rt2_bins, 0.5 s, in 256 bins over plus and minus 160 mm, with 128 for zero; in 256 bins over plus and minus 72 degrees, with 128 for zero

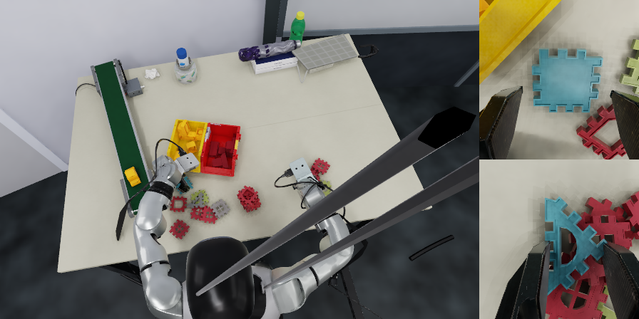R 349 -277 30, 60 -8 -79, 27 -91 30, 34. L 375 130 32, 8 -15 -99, -86 -51 0, 62. Camera -29 -40 1004, 44 -3 -90, -9 -100 -1

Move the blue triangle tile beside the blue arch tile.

0 85 46 127 165 140 109 198 100 131 134 128 128 79 60
